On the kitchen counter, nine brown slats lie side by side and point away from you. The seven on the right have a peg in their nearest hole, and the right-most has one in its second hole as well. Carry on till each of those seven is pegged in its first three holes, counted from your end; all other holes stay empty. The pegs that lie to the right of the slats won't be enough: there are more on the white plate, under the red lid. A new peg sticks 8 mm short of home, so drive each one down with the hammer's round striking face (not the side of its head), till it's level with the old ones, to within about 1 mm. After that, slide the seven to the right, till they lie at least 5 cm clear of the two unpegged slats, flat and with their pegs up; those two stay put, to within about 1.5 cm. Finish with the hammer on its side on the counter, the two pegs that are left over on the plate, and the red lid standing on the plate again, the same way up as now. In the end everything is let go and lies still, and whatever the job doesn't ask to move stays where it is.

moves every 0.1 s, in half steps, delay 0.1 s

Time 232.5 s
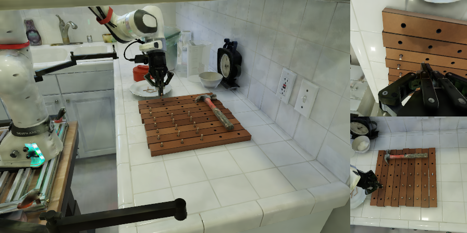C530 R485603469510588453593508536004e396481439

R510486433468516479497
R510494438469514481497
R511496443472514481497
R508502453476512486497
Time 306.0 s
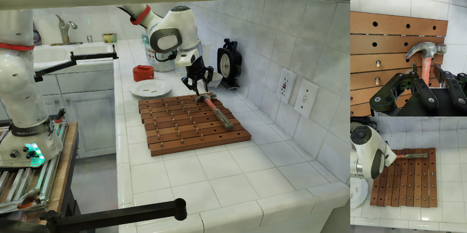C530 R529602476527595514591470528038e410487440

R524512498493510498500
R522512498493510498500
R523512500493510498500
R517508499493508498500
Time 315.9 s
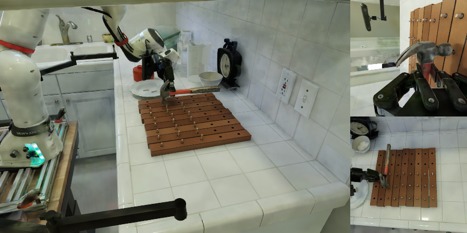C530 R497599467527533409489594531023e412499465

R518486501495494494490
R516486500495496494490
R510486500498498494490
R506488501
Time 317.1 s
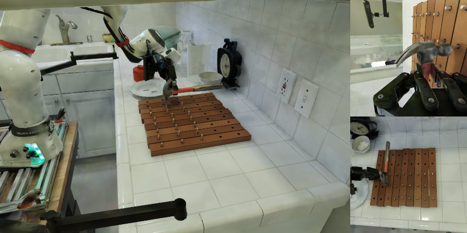C530 R500598468530530409491595529023e412500466

R496498498
R496498498
R496498498
R496498498
R496498498
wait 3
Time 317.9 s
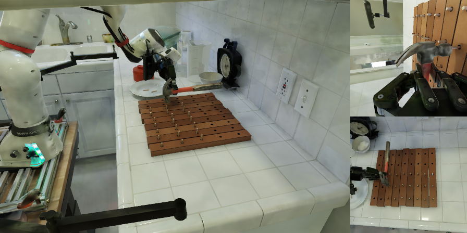C530 R500597467530530409491595529023e412500466

hold
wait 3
R497532505498500501490
R492562509497500503490
R488590514
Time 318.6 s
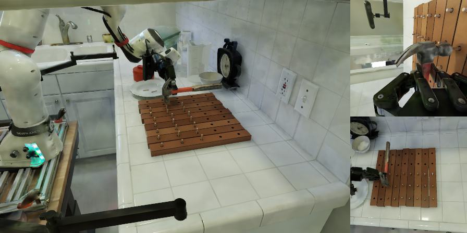C530 R499598467530530409491596528023e412500466

R491588515497500503490
R497578515
R500576516
R509530505505502503490
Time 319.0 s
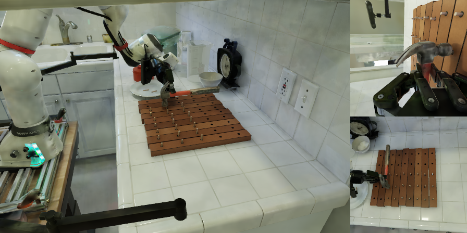C530 R498601468531526408490597524023e413502468

R519484498505502503490
R521466481505502503490
R520450464505502503490
R516462453504502505490
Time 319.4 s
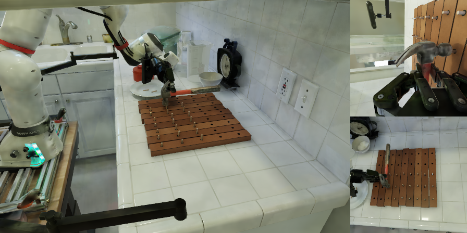C530 R499599467530526408491596525023e413501468

R510480448504500505490
R508500453502498506490
R508510463502494506490
R512514470502494506490
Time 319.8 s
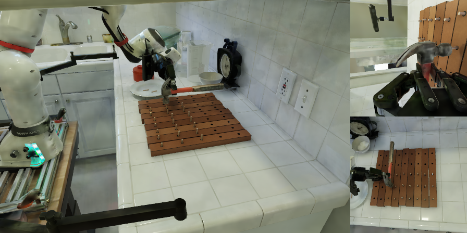C530 R499595460527527408492596526023e412498463

R512512477501494504490
R512510483503494503490
R517512492503496503490
R520516499504496502490
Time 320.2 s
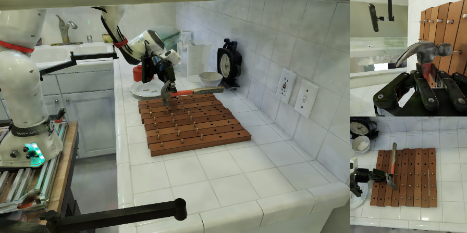C530 R499596457528527408491596525023e411497462

R521518504
R521516504
R520514502
R518514501
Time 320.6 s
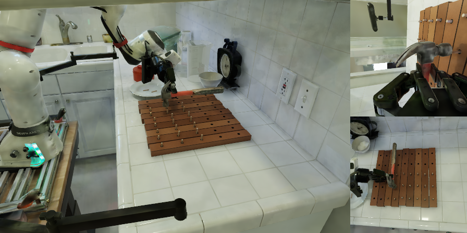C530 R499596457528528408490596526023e412497462

R518514501
R517512499
R513510500
R508506501
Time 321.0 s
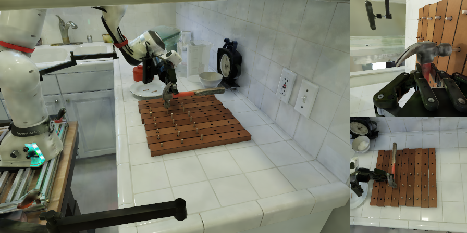C530 R501597457529529409490596527023e412497462

R505504503
R504500505
R504498505
R501498504
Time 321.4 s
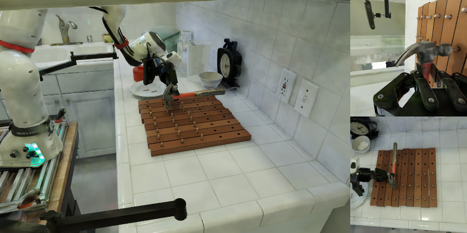C530 R501598457529529409490596527023e413497462

hold
hold
hold
hold
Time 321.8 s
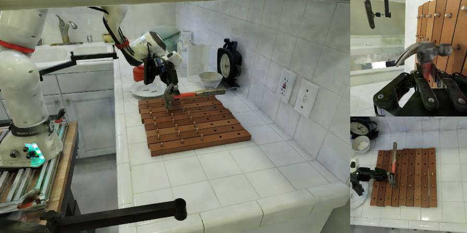C530 R502598457529529409490596527023e413498462

R493528503
R488556510
R483584514498500501490
R484576515
R484570513
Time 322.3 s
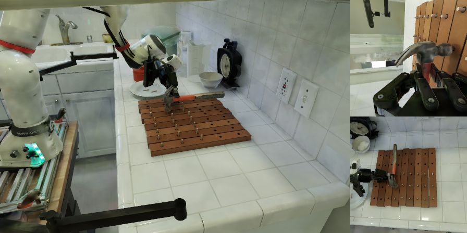C530 R502602458530527408488596524023e414500464

R483574511507502499490
R491528502509504498490
R501480492510504500490
R504464476510504500490
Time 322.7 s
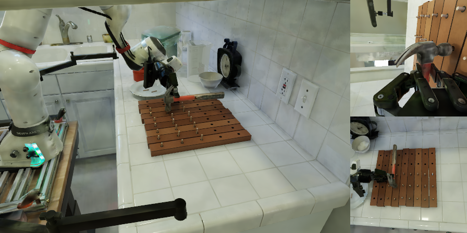C530 R502602458530525408488597522024e415501465

R509446460510504500490
R510456451508502501490
R507474448508500501490
R502492452506498501490
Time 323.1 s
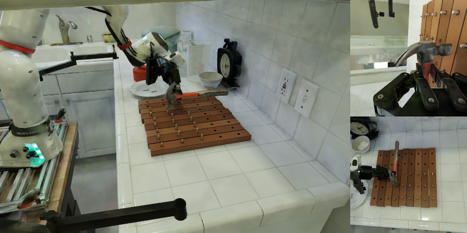C530 R504597455528526408489596524024e414499463

R497502458
R495504465
R495502471
R494498479
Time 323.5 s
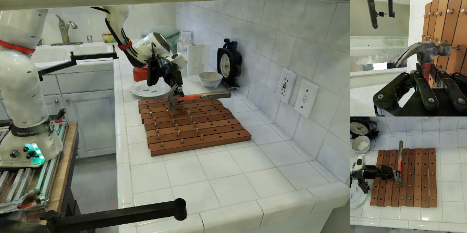C530 R506597450528527408489596525024e414497460

R497500487504498499490
R499504493506498498490
R499506496504498499490
R499506496
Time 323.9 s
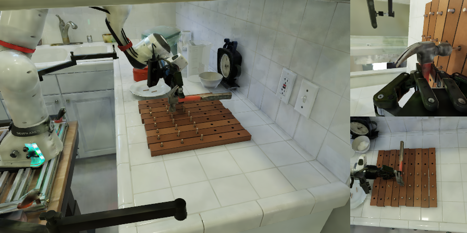C530 R506597449528527408488596525024e414497460

R498504494
R498504494
R498504494
R498504494
R498504494
R498504494
R498502494
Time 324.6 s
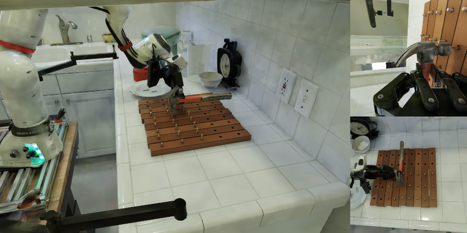C530 R507598449528528408488596525024e415497460

R496498495
R496496498
R497494500
R497494500
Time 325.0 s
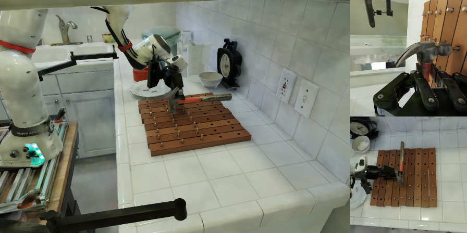C530 R507599448528528408488596525023e415497460

R497496500
hold
hold
hold
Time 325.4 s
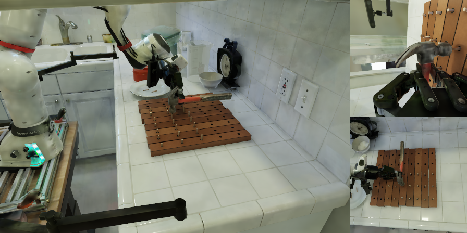C530 R506598448529528408488596526023e414497459

hold
hold
R496530508
R490558513502498499490
R488586517
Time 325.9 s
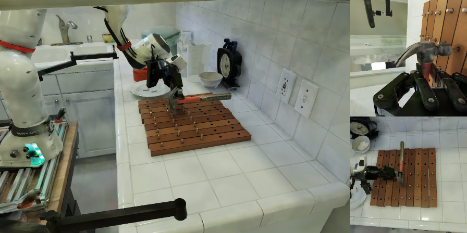C530 R506599448529529409489596527023e414497459

R490578513
R494570512
R492574512504504502490
R498528501506504501490
